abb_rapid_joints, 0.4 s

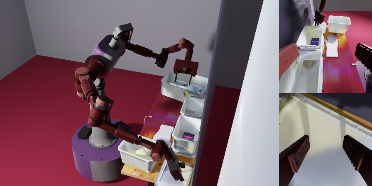R joints 26 39 -23 -58 114 44 -26, 760 -572 22, 40 17 -90, 39 -92 0, 53. L joints -11 83 -45 -73 -94 74 37, 657 -13 310, -3 -87 -50, -100 3 0, 90. Base. Head -19 51. Camera 825 -1640 1311, -23 79 -56, 96 28 0
T_ROB_R: MoveAbsJ [26.2,38.7,-23.0,-57.6,114.5,44.2,-25.6], vmax, fine, tool0;
T_ROB_R: g_MoveTo 52.9;
T_ROB_L: MoveAbsJ [-11.1,83.4,-45.0,-72.7,-93.8,74.2,36.9], vmax, fine, tool0;
T_ROB_L: g_MoveTo 90.3;
Set_base [0.0,0.0,0.0];
Set_head [-18.5,50.7];

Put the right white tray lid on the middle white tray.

T_ROB_R: MoveAbsJ [25.7,38.1,-22.4,-56.4,115.3,44.8,-27.6], vmax, fine, tool0;
T_ROB_R: g_MoveTo 51.1;
T_ROB_L: g_MoveTo 90.7;
